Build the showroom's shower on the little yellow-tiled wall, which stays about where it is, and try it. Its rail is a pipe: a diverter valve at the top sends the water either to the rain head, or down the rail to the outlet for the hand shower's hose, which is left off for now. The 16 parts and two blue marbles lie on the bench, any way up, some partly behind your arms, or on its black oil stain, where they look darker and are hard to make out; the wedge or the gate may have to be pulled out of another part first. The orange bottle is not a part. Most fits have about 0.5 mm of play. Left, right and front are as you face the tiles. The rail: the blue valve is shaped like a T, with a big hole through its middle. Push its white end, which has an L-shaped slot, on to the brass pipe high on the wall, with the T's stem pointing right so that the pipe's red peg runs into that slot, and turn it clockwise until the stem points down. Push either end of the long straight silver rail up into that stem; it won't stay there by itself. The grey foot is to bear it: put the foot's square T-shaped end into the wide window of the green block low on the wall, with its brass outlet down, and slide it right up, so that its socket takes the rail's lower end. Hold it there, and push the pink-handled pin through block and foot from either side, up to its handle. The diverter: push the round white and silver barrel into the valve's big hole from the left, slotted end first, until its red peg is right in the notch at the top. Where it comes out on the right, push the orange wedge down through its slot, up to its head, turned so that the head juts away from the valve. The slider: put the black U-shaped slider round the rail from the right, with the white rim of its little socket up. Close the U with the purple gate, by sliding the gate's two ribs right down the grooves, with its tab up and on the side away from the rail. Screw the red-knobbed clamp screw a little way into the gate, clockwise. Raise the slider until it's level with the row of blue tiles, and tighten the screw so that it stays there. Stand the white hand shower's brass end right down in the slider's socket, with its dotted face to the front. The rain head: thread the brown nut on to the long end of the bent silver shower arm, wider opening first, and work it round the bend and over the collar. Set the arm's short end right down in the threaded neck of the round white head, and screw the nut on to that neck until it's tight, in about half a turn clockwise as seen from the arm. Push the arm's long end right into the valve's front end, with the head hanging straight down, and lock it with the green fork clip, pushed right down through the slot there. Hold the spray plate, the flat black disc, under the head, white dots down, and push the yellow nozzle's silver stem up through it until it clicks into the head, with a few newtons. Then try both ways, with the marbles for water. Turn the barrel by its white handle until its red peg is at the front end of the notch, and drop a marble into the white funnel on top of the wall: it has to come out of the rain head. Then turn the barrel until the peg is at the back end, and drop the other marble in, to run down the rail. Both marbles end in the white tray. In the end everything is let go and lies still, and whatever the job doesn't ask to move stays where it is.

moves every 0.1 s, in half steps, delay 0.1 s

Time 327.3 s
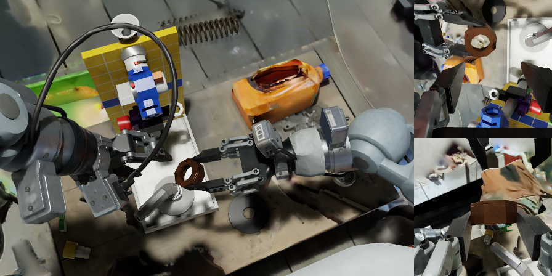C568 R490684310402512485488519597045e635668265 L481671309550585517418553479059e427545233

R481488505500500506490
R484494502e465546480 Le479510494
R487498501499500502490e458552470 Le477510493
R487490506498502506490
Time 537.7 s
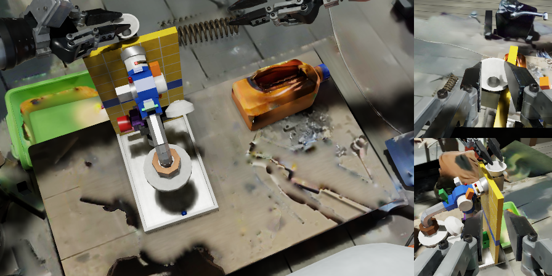C568 R508651362410542495494500600024e637614299 L468656364575542550555501417023e386610240

hold
L485486488
L468470477
L459464469
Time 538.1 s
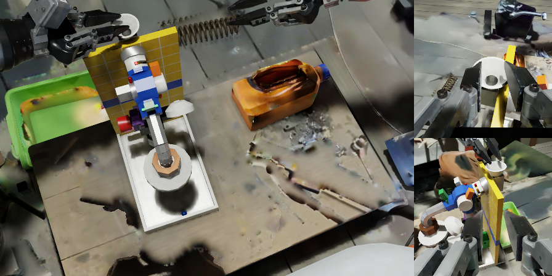C568 R508651362410542495494500600024e637614299 L466655362575542550555501417024e385610238

L461468463
L466484450
L465494441
L470502434
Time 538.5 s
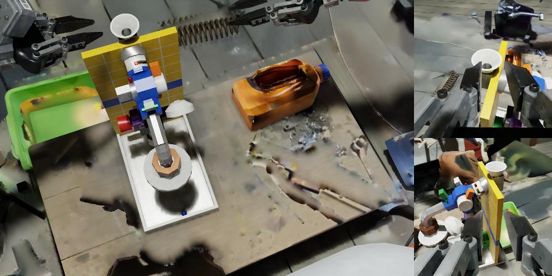C568 R508651362410542495494500600024e637614299 L458650354575542551556501417024e383609228

L476504441e488520439
L485504451e491520451
L490504461
L492502467
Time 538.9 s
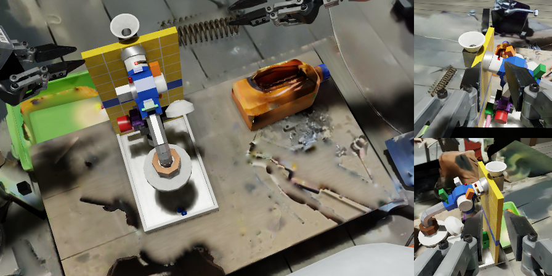C568 R508651362410542495494500600024e637614299 L453650344575542551556501417024e380611217

L490502472
L492502477
L494502483
L495500485
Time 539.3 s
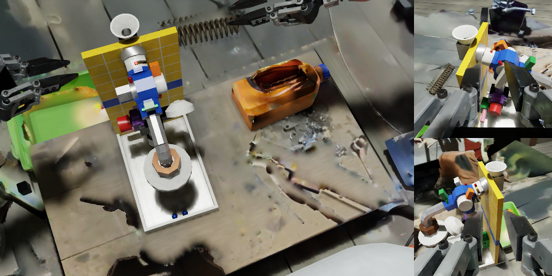C568 R508651362410542495494500600024e637614299 L451651339575542551556501417024e380612212

L495500485
L495500485
L494502483
L496500488
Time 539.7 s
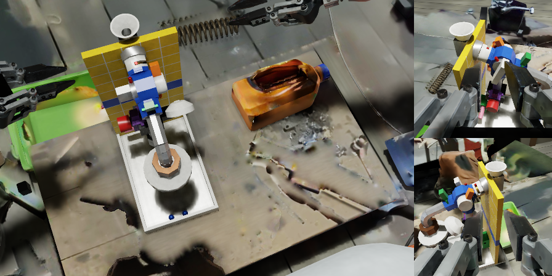C568 R508651362410542495494500600024e637614299 L450651336575542551555501417024e380613210

L499500493
hold
hold
hold
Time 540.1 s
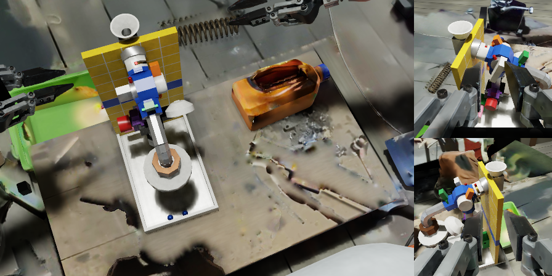C568 R508651362410542495494500600024e637614299 L450651335575542551555501417024e380613208

hold
hold
hold
hold
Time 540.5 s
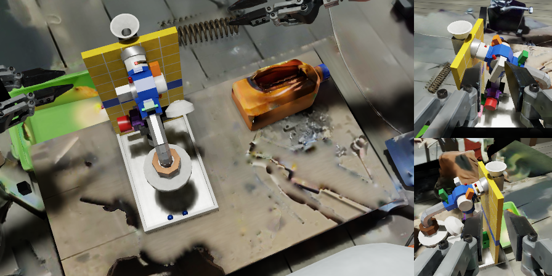C568 R508651362410542495494500600024e637614299 L450651335575542550555501417024e380613208

hold
hold
hold
hold
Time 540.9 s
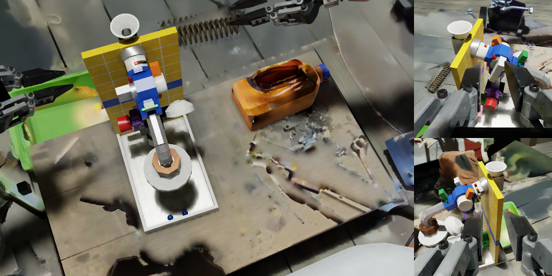C568 R508651362410542495494500600024e637614299 L450651335575542550555501417024e380613208

hold
hold
hold
hold
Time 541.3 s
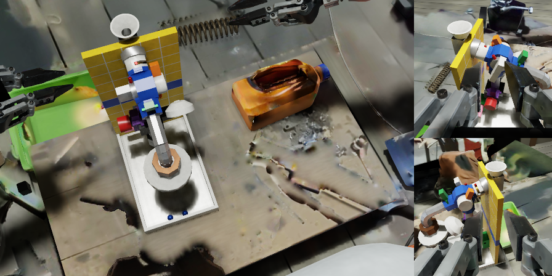C568 R508651362410542495494500600024e637614299 L450651335575542550555501417024e380613208

done
